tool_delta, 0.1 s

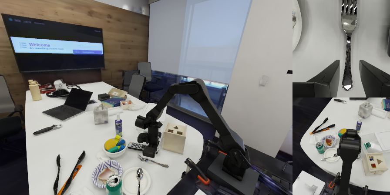R 57 539 558, 4 100 0, 30 -1 95, 22. Camera 612, 1 34 94, 100 -4 0

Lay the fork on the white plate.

R497500535499503499501
